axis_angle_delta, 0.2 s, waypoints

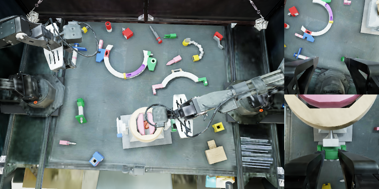R -121 -124 170, -7 23 -97, 99 14 -4, 22. L 66 253 302, 8 -32 -94, -96 -27 1, 50. Camera -254 -10 1008, 27 1 -96, 4 -100 0

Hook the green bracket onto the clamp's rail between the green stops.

right position: 0.0 -0.3 -0.7; rotation: -0.84 -0.53 0.10 1.2; gripper: 0.0
left position: 0.0 0.0 0.0; rotation: 0.55 0.31 0.77 0.2; gripper: 5.1
